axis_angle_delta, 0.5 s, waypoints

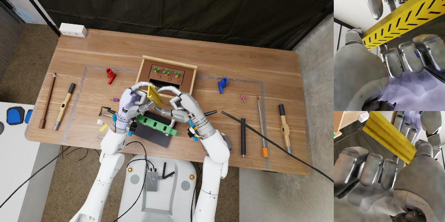R 532 0 303, 4 99 -15, -100 3 -4, 49, tips -68 -131 232, -64 -190 233, -30 -142 132, -10 -145 128, 10 -152 121. L 530 14 353, -1 -91 40, 100 1 5, 37, tips -58 150 216, -58 200 218, -24 158 120, -4 160 116, 15 166 107. Camera 337 -46 882, 26 2 -96, 8 -100 0

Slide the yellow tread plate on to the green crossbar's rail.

right position: 0.3 -3.3 -0.1; rotation: 0.06 0.76 0.65 5.0; gripper: 5.1; thumb: 0.0 0.0 0.0; ring: 0.0 0.0 0.0
left position: -0.2 1.1 -0.2; rotation: 0.95 -0.31 0.03 7.0; gripper: 0.0
